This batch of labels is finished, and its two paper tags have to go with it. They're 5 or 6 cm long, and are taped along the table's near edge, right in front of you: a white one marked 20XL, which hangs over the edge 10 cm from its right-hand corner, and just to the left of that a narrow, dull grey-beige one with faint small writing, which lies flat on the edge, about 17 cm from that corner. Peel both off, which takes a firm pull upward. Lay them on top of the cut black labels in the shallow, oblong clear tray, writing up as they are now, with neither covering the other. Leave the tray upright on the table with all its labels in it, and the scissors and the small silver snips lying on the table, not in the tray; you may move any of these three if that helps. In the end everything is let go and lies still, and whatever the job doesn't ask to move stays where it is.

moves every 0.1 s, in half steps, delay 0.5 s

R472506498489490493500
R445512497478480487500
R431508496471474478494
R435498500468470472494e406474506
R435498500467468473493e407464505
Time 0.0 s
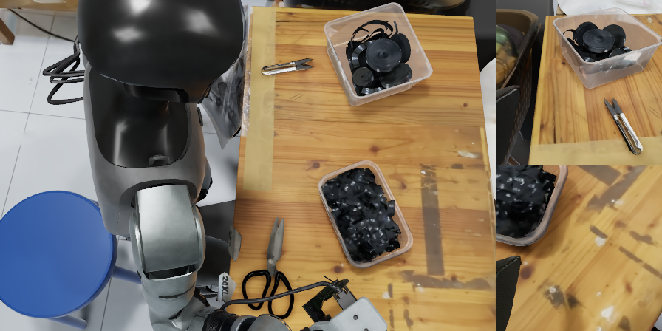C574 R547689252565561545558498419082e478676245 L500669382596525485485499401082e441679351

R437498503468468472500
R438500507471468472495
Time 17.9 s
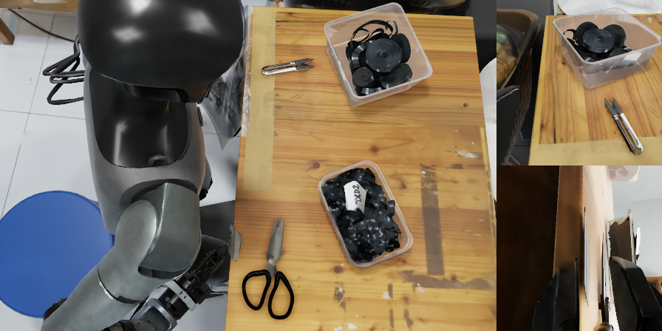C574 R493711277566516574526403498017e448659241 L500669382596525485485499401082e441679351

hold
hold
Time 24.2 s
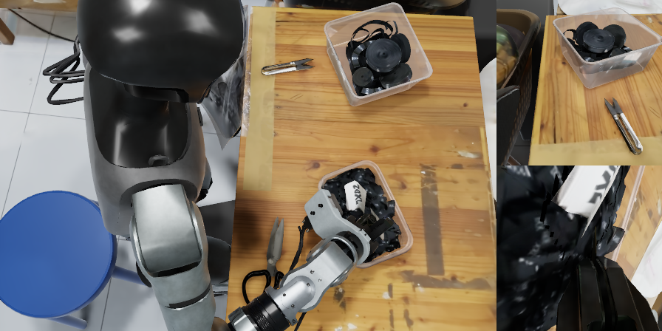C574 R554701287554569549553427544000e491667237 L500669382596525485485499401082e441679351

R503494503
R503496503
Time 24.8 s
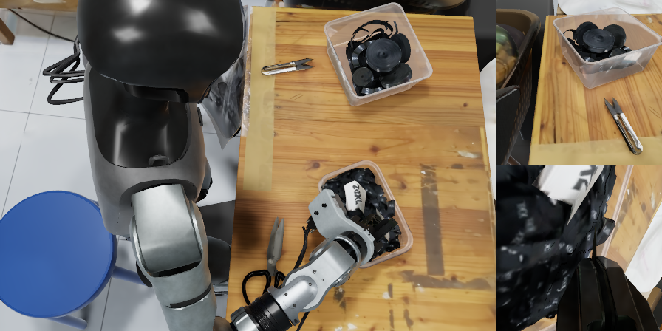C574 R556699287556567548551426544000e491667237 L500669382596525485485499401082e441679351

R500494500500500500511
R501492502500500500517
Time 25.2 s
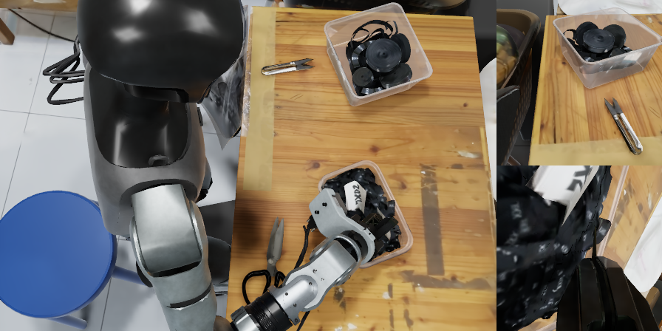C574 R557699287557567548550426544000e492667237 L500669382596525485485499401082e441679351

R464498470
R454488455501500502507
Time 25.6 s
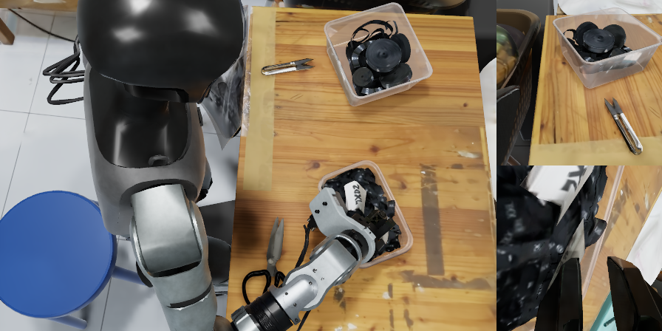C574 R557698287557566549550425544017e492667237 L500669382596525485485499401082e441679351

R461436423503498497515
R462424417506498498523
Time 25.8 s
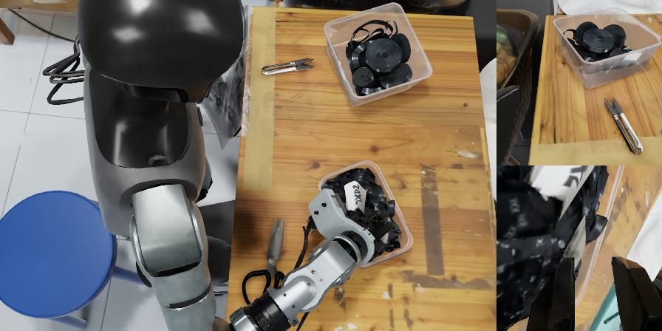C574 R555698285557567548550426545020e490666236 L500669382596525485485499401082e441679351

R464418417505498496517
R482440447505500496509
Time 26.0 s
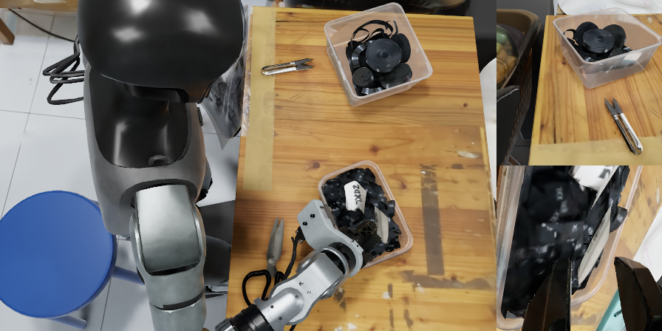C574 R551697281556568547551427545025e485663232 L500669382596525485485499401082e441679351

R501464476503500495500
R505486493
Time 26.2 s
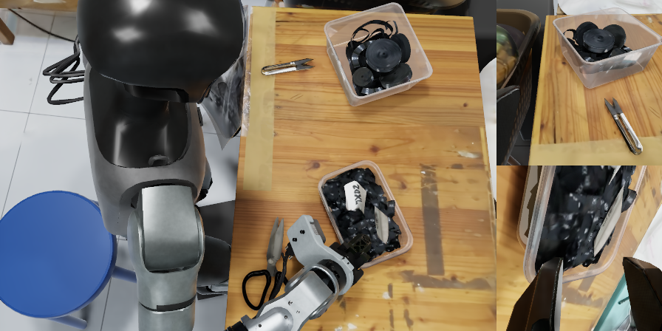C574 R546694273556569546551427546036e479658228 L500669382596525485485499401082e441679351

R500498494
R500500494
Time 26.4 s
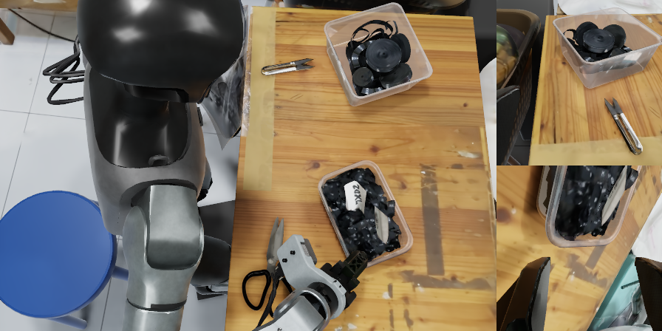C574 R542689266555569547552427546051e474651226 L500669382596525485485499401082e441679351

R498502494
R498502494
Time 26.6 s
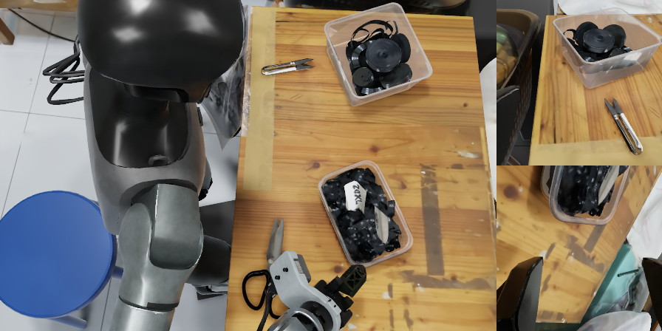C574 R540684262556567548550426545056e470647225 L500669382596525485485499401082e441679351

R499502496
hold
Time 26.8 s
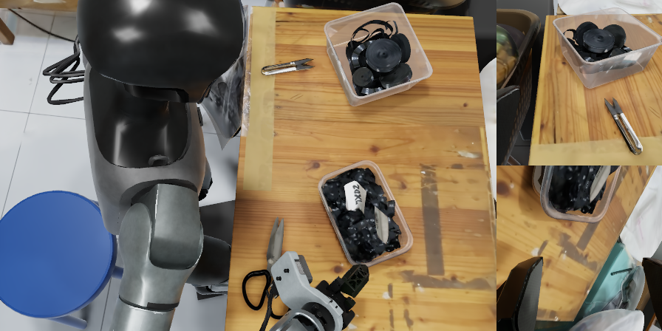C574 R541683262557566548549425545056e471647225 L500669382596525485485499401082e441679351

hold
hold
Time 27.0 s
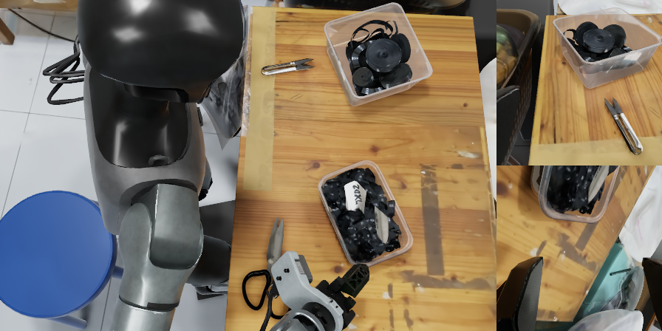C574 R541683262557566549549425545056e471647225 L500669382596525485485499401082e441679351

hold
hold
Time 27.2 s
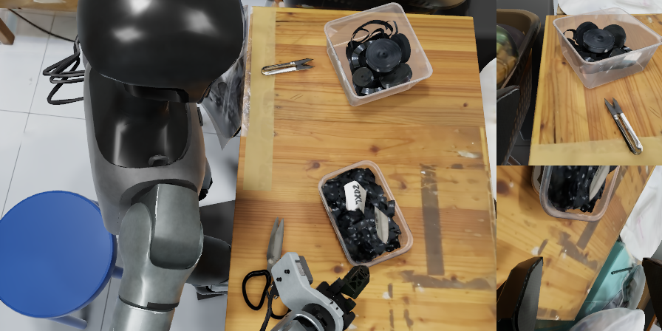C574 R541683261557566548549425544056e470647225 L500669382596525485485499401082e441679351

hold
hold
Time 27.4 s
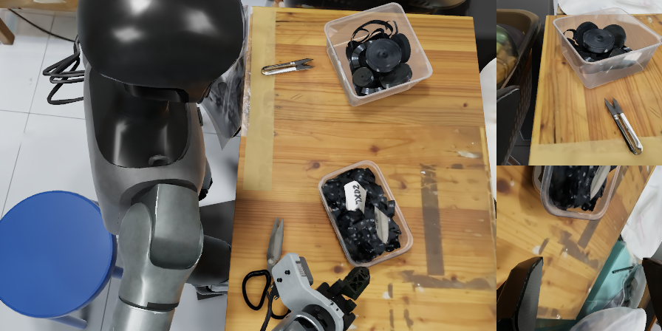C574 R541683261557566548550425544056e470647225 L500669382596525485485499401082e441679351

hold
hold
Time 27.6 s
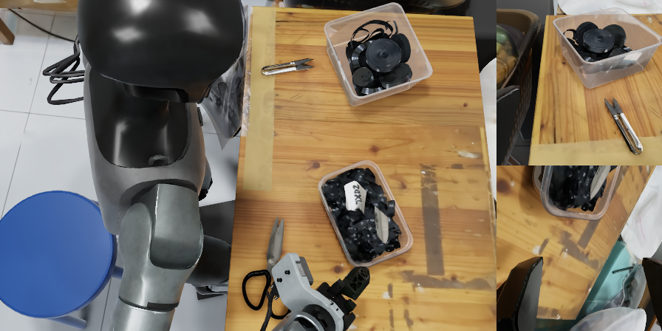C574 R541683261557566548550425544056e470647225 L500669382596525485485499401082e441679351

hold
hold
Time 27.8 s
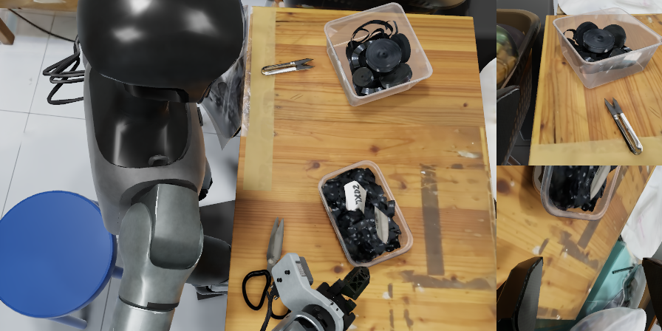C574 R541683261557566548550425544056e470647225 L500669382596525485485499401082e441679351

hold
hold
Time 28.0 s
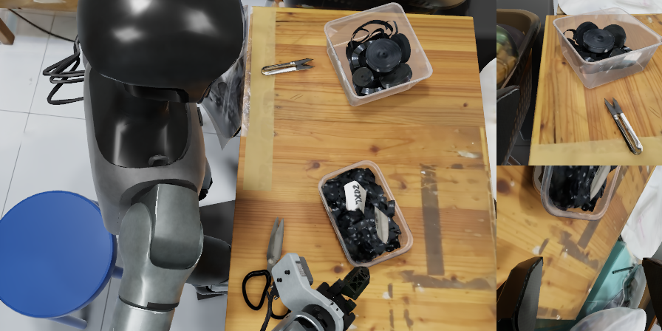C574 R541683261557566548550425544056e470647225 L500669382596525485485499401082e441679351

hold
hold
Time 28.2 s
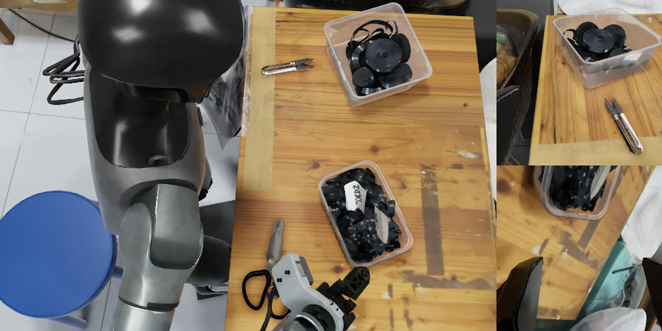C574 R541683261557566548550425544056e470647225 L500669382596525485485499401082e441679351

done
